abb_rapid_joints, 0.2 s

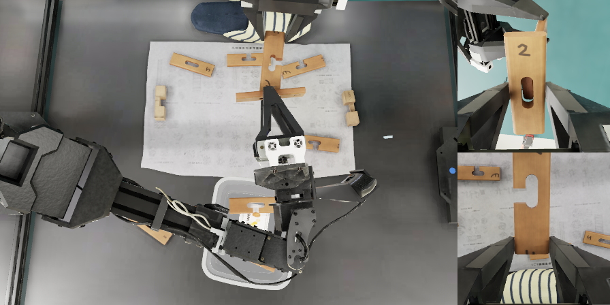R joints -28 28 -45 22 115 -105, 144 -31 283, -37 3 -93, 8 100 0, 27. L joints -17 44 -30 92 116 -12, 48 -26 274, 98 14 14, 14 2 -99, 27. Camera -141 14 790, 22 3 -98, 3 -100 -2
T_ROB_R: MoveAbsJ [-27.7,27.7,-45.4,22.2,114.6,-104.6], vmax, fine, tool0;
T_ROB_R: g_MoveTo 27.1;
T_ROB_L: MoveAbsJ [-17.0,44.5,-30.0,91.8,115.6,-12.4], vmax, fine, tool0;
T_ROB_L: g_MoveTo 26.8;

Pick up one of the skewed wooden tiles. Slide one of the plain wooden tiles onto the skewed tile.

T_ROB_R: MoveAbsJ [-27.7,27.7,-45.4,22.2,114.5,-104.5], vmax, fine, tool0;
T_ROB_R: g_MoveTo 0.0;
T_ROB_L: MoveAbsJ [-17.1,40.3,-26.1,85.9,111.9,-14.6], vmax, fine, tool0;
T_ROB_L: g_MoveTo 0.0;
